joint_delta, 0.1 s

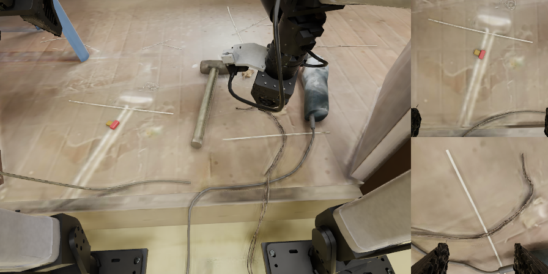R joints 12 83 66 -59 -1 -56, 291 -141 149, 23 7 -97, 91 -38 19, 50. L joints 12 78 99 -85 7 12, 276 248 320, 44 -2 -90, -3 -100 1, 94. Camera -78 -10 483, 63 0 -78, -4 -100 -3

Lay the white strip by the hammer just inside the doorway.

R511515441588510354499
